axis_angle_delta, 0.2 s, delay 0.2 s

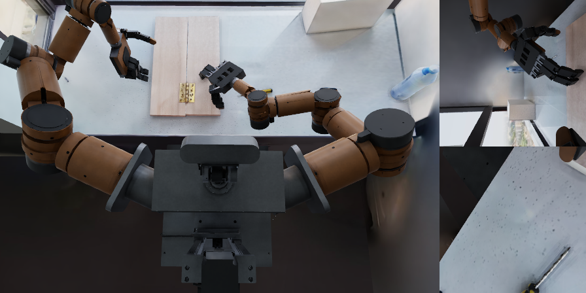R 377 -15 44, -42 -16 -89, -91 5 41, 150, tips -94 -45 167, -185 -203 103, -163 -228 95, -37 -90 43, -19 -109 35. L 517 294 165, 17 -97 -17, -67 1 -75, 151, tips -94 46 167, -184 208 113, -162 233 107, -37 91 42, -19 109 35. Camera -162 4 1267, 23 -1 -97, 0 -100 1

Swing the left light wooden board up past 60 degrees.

right thumb: 0.0 0.0 0.0; index: 0.1 0.0 0.1; middle: 0.1 0.0 0.1; ring: 0.0 0.0 -0.1; little: 0.0 0.0 -0.1
left position: 0.0 -0.1 -0.8; thumb: 0.0 0.0 0.0; index: 0.0 0.0 -0.1; ring: 0.0 0.0 0.0; little: 0.0 0.0 0.0
